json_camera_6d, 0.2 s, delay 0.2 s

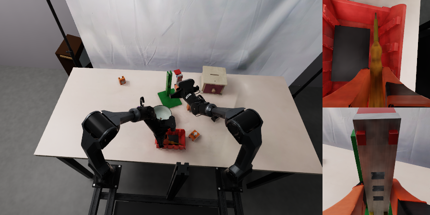R 97 -121 987, -35 -55 76, 93 -29 22, 28. L 26 170 926, 42 66 63, 6 67 -74, 15. Camera 943, 2 -54 -84
{"right": {"position": [0.097, -0.121, 0.987], "rotation": [-0.102, -0.783, -0.614, 0.931, -0.292, 0.218], "gripper": 0.028}, "left": {"position": [0.026, 0.170, 0.926], "rotation": [0.908, -0.343, -0.242, 0.055, 0.669, -0.741], "gripper": 0.015}}

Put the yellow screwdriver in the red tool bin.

{"right": {"position": [0.097, -0.121, 0.987], "rotation": [-0.101, -0.783, -0.613, 0.932, -0.290, 0.218], "gripper": 0.000}, "left": {"position": [0.024, 0.173, 0.929], "rotation": [0.914, -0.328, -0.239, 0.046, 0.668, -0.742], "gripper": 0.030}}
